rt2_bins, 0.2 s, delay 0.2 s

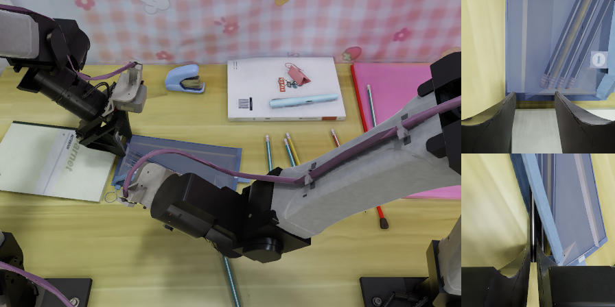R 162 41 20, 64 44 -63, 77 -42 49, 6. L 289 192 23, -8 -64 -76, -99 11 1, 42. Camera -141 -5 590, 58 0 -82, 0 -100 0

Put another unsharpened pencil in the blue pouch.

0 131 134 138 132 120 125 198 128 128 128 128 128 128 132
